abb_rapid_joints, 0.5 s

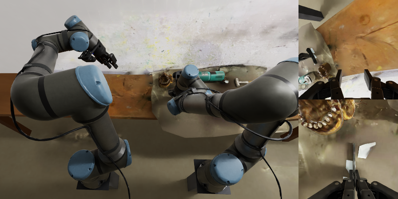R joints -55 -103 -131 -26 91 29, 463 -139 20, 17 10 -98, 9 -99 -8, 5. L joints -70 -100 -97 -84 66 -135, 550 247 204, -6 -42 -90, 38 83 -41, 51. Camera -134 1 953, 52 3 -85, 3 -100 -1
T_ROB_R: MoveAbsJ [-55.3,-102.6,-131.1,-26.1,90.7,29.5], vmax, fine, tool0;
T_ROB_R: g_MoveTo 5.5;
T_ROB_L: MoveAbsJ [-69.9,-100.5,-97.1,-84.3,66.2,-134.7], vmax, fine, tool0;
T_ROB_L: g_MoveTo 50.7;

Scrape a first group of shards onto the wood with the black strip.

T_ROB_R: MoveAbsJ [-51.5,-103.4,-129.8,-26.5,89.7,35.7], vmax, fine, tool0;
T_ROB_R: g_MoveTo 20.0;
T_ROB_L: g_MoveTo 50.4;
